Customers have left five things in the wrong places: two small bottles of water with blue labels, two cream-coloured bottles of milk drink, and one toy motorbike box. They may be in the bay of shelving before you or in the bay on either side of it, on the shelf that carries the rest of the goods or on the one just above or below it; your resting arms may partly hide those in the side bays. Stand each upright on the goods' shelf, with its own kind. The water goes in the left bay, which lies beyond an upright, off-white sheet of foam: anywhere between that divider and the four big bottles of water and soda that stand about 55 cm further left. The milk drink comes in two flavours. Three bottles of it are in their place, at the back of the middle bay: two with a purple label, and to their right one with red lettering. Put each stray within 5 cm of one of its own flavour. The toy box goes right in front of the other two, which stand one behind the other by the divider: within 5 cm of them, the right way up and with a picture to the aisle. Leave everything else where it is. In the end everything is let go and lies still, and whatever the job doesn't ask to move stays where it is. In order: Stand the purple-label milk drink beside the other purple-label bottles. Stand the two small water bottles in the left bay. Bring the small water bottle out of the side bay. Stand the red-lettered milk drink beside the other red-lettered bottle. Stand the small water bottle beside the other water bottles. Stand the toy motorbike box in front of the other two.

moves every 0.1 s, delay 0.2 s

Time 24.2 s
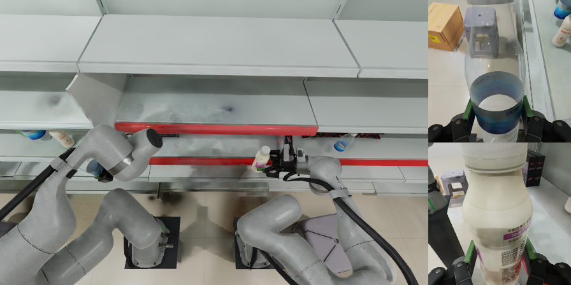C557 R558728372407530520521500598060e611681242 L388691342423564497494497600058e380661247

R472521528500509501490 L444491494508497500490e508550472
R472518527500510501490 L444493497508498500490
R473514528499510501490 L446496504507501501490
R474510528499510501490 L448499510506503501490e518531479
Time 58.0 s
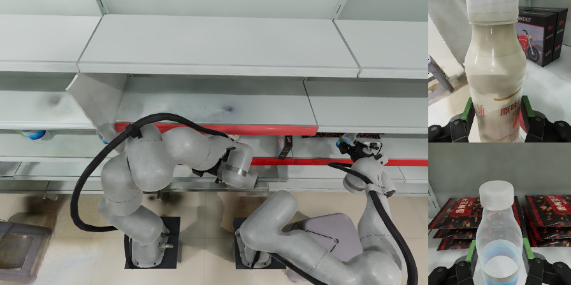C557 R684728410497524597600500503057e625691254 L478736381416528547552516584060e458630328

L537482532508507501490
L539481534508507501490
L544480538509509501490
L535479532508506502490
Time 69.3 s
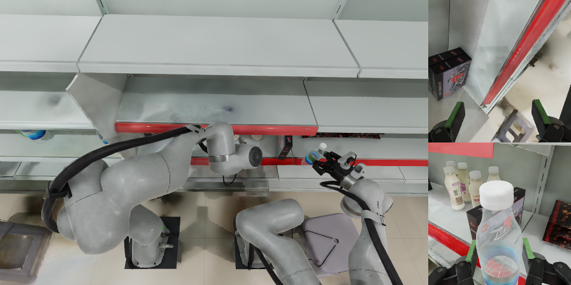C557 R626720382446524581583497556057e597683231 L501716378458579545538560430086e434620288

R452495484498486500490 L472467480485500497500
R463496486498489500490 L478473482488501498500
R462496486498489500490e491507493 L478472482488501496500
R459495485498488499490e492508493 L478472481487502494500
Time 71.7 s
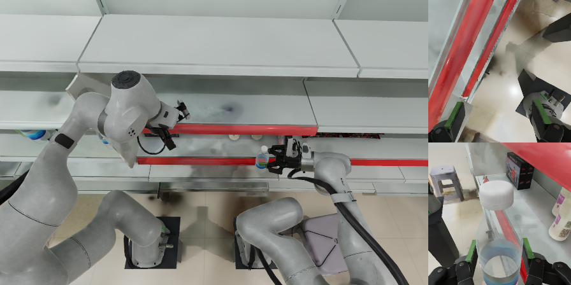C557 R558713371410536525525496597057e602678235 L460671367514598515549507413086e395640257

R457480482501486502490e516509509 L481480479499507487500
R467483485501489502490 L486484481499506490500
R466483485501489502490 L485484480500506490500
R465482484501488502490 L484483479501507490500
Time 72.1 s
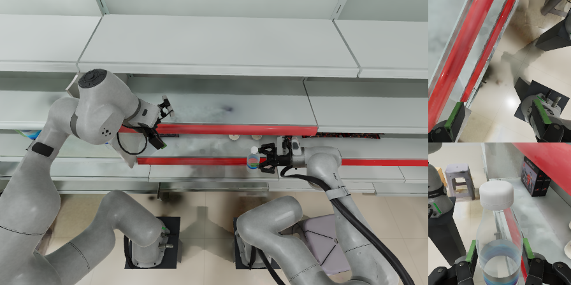C557 R547710368408537514513495599057e606677239 L453666365527595516546502411086e390646253

R459480483501487501490 L481482478502507488500
R468482486501490502490 L486486480501506491500
R467481488501490502490 L484487479502507490500
R464480490501491502490e521504522 L482488478503507489500
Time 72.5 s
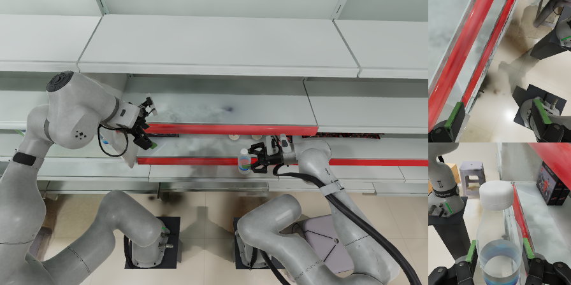C557 R536708365408539503500494600057e611676243 L447662362538591517543499410086e385653250

R458478490500490502490e524502529 L479488476504507488500
R467481492500492502490 L484491479502506491500
R467483493499493502490 L483494477503506491500
R465483495499493502490 L482497476503507490500
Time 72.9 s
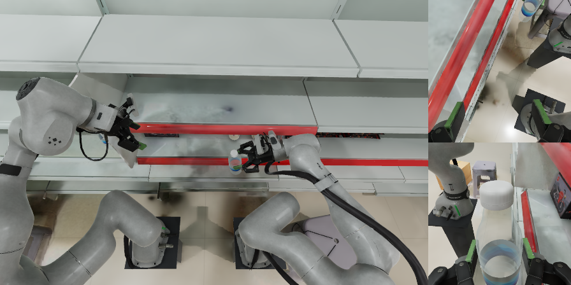C557 R525705362408539493489492599057e617675250 L440658359550585519540497408086e381661247

R460482494498493502490 L478498475504507489500
R469485496498495502490 L483499478503506492500
R467485496498495502490 L483504477503506492500e509522483
R466484497498496502490 L483509476502506492500e513520481
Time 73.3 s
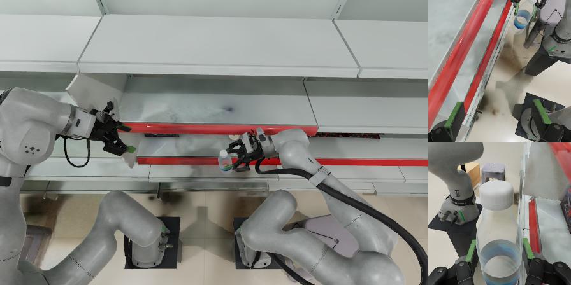C557 R513702360409539485480491598057e623674260 L433658356560577520536497407086e378670243

R460482497498496502490 L479513475502506491500
R470485498498497502490 L485509479502505494500
R468486498498498502490 L486514479501506493500e521511482
R466485499497499503490e506489540 L486520478501506493500e524509482
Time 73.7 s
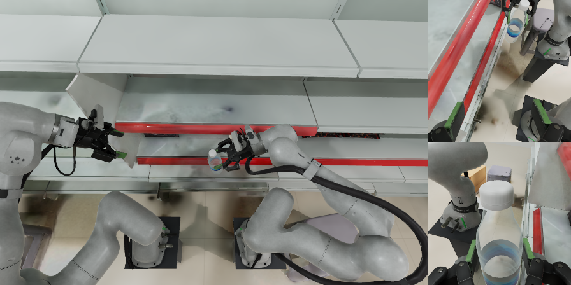C557 R502699359410539480474491596057e628671271 L426661352568571520532496405086e379677239

R460483499497499503490e504487547 L482527477500506492500
R470486499498499503490 L487520480500505495500
R467487499498499503490 L490520482499505495500e528496485
R465485500497500503490 L491523484498505496500e528490487
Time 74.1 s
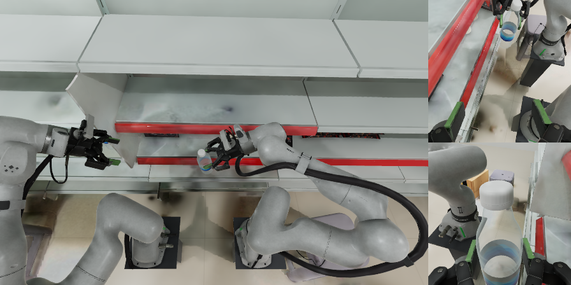C557 R491697357410537477472491596057e630667284 L420668349574565518528494404086e383682235

R460482500497500504490 L490529485497504495500
R469484501497500503490 L492521488497503497500
R467484501497500503490 L492521491497503497500e527478493
R464482502496501504490 L492522492497503498500e525474495
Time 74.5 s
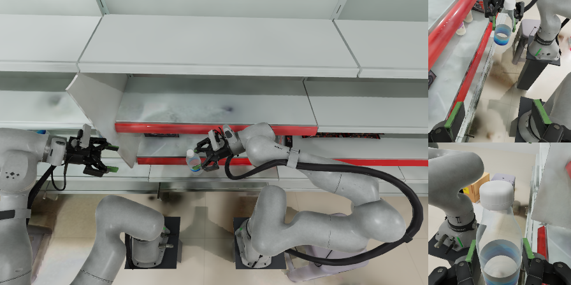C557 R480696356409535476471491595057e630664297 L418676346579559515524492403086e388684231

R459481502496501504490 L491526493496503498500
R468482502496500504490 L493519493496502499500
R466483502496501504490 L494518495498502499500
R463483503495502504490e479492548 L495519498500501499500e519478498
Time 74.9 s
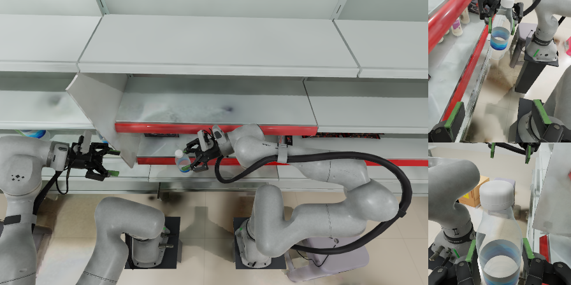C557 R469694354409533475472493596057e628661311 L417683346582555513522490403086e392683229

R460483503495502504490e475493552 L494521500502501498500e519479498
R455483501496502504490 L495521503503500498500
R452483501496502504490 L497520506504499498500
R456484502496502505490 L498517506504499498500
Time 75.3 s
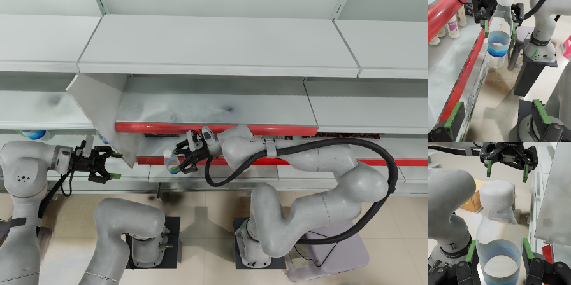C557 R458692352408530476473495596057e622658325 L417689345585552512520491402086e395682228

R458485502496502505490 L498515506505499499500e516486498
R462485504497503504490 L498513505505498500500e517485498
R467485505497503504490 L497511504504498500500
R474485506497502504490 L496509503502498501500
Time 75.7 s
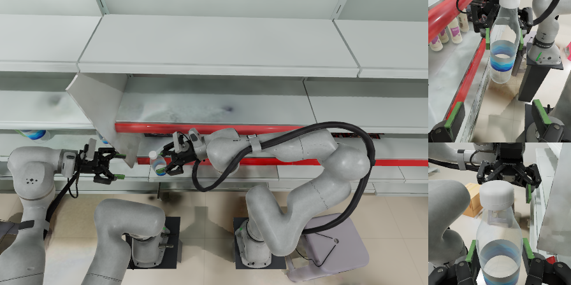C557 R445691350407529477476497597057e612656341 L419694348587547515519495402086e397682227

R478487507498502504490 L495506502
R482489508498502504490 L494503501501499501500e513479502
R484490508498502503490 L493502500e513478502
R485490508498502503490 L493501500
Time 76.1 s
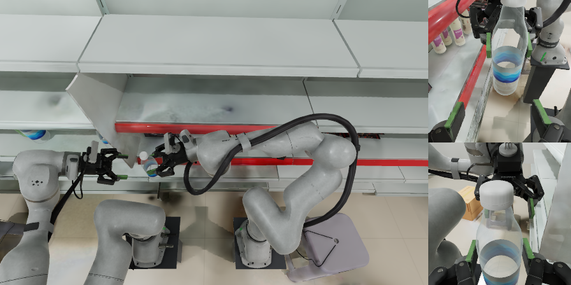C557 R437690349406528479478498597057e604656350 L420696349588545517520499402086e399681226

R486489508498502503490 L494500500
R486490508498501503490 L494499500
R486490507498501503490 L495499500
R487490508498501503490 L496498500
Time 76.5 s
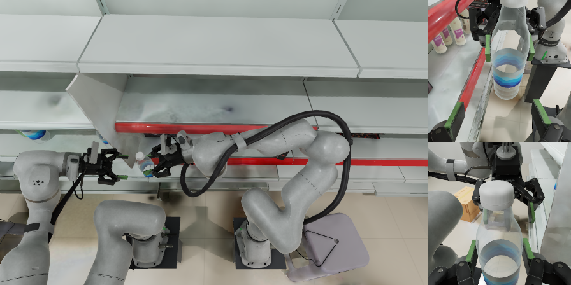C557 R434690348406527481479499598057e600656354 L420697349588545518520500402086e401680226

R489490509498501503490 L496497500
R492490509498501503490 L496498500e508487502
R494490510498501503490 L496498500e507489502
R495490510498501503490 L496498499
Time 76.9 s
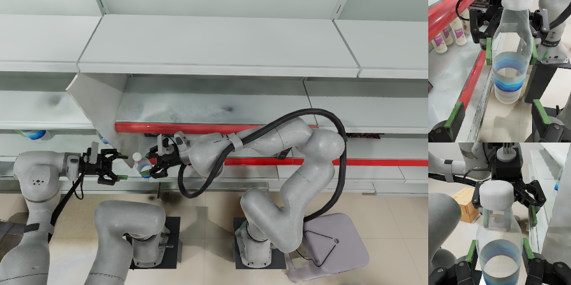C557 R432690348406527481480499598057e597657356 L419697349588545518520499402086e402678226

R496490510498501503490 L497499499
R496490510498501504490 L498499499
R496491508498500503490
R497492504499500503490 L501499498
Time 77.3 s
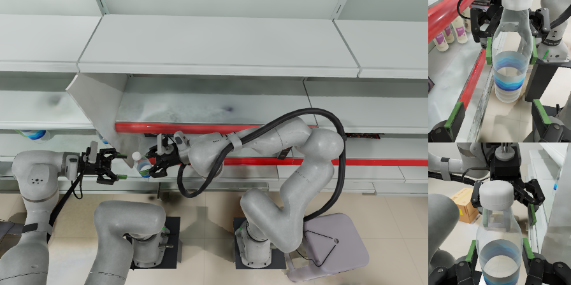C557 R431690349405527482481500598057e597657357 L418697350587546519521499402086e403675227

R499494501 L501499498
R501496499 L501499498
R501498499 L501499498
L501499498
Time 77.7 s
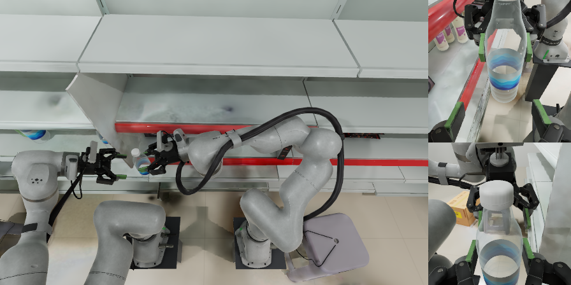C557 R430688350405525482481500598057e596658358 L418697350587546519521499402086e403674227

R501501498 L501499498
R501501498 L501499499
R501502498
R501502498
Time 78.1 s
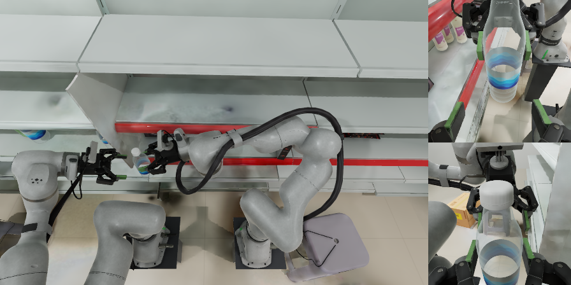C557 R430687351405524482481500598057e597659359 L418697349587546518521499402086e403674227

R501502499
R501502499
hold
hold
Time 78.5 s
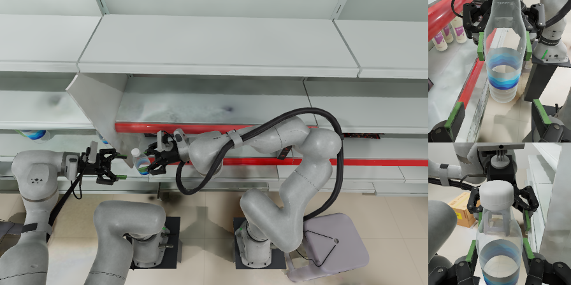C557 R430688350405524481481500598057e597659359 L418697349587546518521499402086e403674227

hold
hold
hold
hold
hold
